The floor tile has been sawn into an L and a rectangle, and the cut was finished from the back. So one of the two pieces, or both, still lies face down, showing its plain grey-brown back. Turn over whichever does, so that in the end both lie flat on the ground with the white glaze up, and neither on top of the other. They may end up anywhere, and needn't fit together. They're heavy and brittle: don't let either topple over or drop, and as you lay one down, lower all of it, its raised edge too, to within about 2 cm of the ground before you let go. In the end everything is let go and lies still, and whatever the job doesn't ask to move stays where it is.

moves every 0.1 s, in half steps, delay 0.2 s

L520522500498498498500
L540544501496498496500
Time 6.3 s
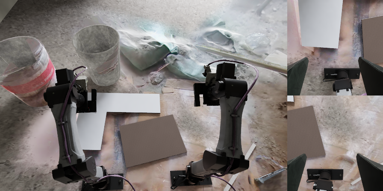C556 R577665351497589546600500505087 L438667342498591542600499506087

L552552498496496496500
L557546495498492496500
L555544494500490496500
L553544494500488496500
L551548494498488496500
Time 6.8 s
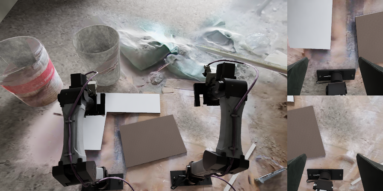C556 R577665351497589546600500505087 L448680342502593536600495506087

L550550496498488496500
L548548498498488496500
L548550498496488496500
L548552498497488494500
L544552498497488494500
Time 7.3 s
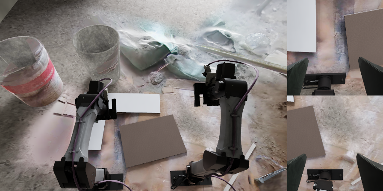C556 R577665351497589546600500505087 L460693342504595531599493509087

L544558498495488494500
L544562500495488494500
L544564502493488493500
L540570499489488493500
L538574499489486491500
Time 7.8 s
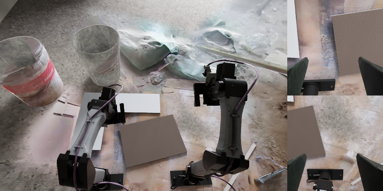C556 R577665351497589546600500505087 L468705341507596529598489513087

L538574499489488491500
L532574497489490491500
L528568496489492491500
L523560494491494491500
L520550496493494491500
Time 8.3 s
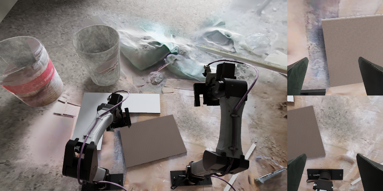C556 R577665351497589546600500505087 L474721342508597523597487521087

L516532497495496494500
L514526497497498494500
L512524499
L510524499
L508520497
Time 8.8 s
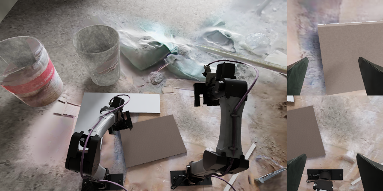C556 R577665351497589546600500505087 L476730341510597520596485525087

L508518499
L508518499
L508520499
L508520499
L508514499
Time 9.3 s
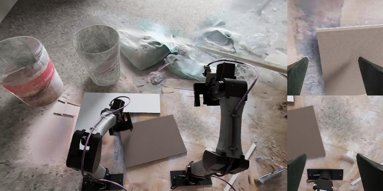C556 R577665351497589546600500505087 L476734341510598519596485525087

L508508499
L508508499
L508508499
L508508499
L508508499
L508508499
L508508499
R498518504500488502500 L512504501
R495536508500474504500 L518500503
R491546509500464506500 L532498507498502494500
R491542507503458506500 L545496510499502492500
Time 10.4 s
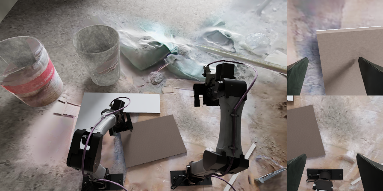C556 R577669351495590544600501508087 L476734341510598519596485524087

R489538507505454506500 L557492511499502482500
R487536507507452509500 L563486511500502474500
R485534507509452509500 L565486509500500476500
R485534509509452509500 L564486507498502480500
R485534509507450509500 L572486508497500482500
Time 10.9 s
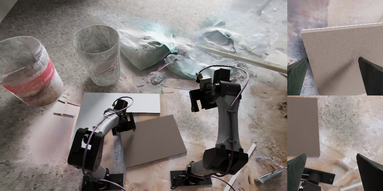C556 R576679352483591539595505529087 L481734341514597519595481523087

R485536511507452511500 L588486507498502480500
R485540515507452511500 L604484508498502478500
R485544515505452510500 L618482508498500472500
R485542515505452510500 L630480507499500468500
R487542515507452511500 L634478505497500464500
